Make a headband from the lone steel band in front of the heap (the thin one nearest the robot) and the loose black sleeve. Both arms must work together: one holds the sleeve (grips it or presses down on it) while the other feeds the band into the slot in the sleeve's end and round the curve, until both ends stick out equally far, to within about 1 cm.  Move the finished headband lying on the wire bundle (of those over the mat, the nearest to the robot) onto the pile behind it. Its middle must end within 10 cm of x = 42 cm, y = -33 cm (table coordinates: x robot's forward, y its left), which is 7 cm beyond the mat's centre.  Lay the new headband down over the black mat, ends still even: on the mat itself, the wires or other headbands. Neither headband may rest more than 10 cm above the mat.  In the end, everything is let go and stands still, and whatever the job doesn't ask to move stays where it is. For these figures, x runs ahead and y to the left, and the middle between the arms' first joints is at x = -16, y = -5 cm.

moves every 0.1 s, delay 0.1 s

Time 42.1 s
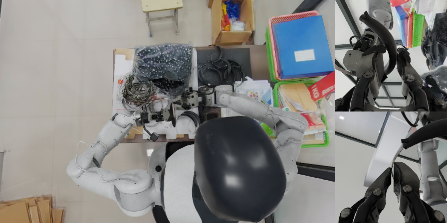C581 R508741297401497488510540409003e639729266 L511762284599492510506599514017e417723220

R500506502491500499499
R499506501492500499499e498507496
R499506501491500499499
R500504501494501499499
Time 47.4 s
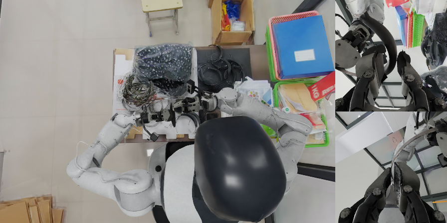C581 R508734290401500489506587450004e642729263 L511762284599492510506599514016e417723220

R498507509481500498498
R498507508481500498498e493510497
R499508508481500498498e494510496
R499508508481501498498
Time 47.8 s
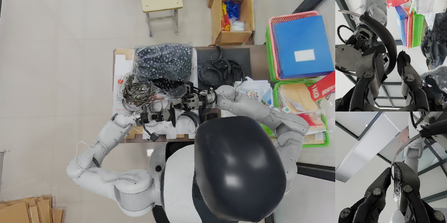C581 R508737293401500488509569428004e640731263 L511762284599492510506599514016e417723220

R499509507481501498498
R499508506483500498498
R499506504490500499498
R499505503492501499498
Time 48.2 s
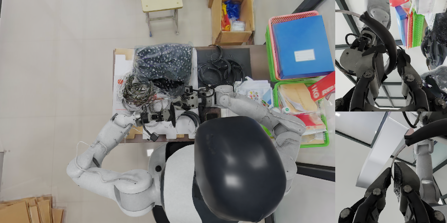C581 R508740296401500488510549414004e638733263 L511762284599492510506599514016e417723220

R500506502489500499498
R500506502488500499498
R500505503492500499498
R499505502493500499498
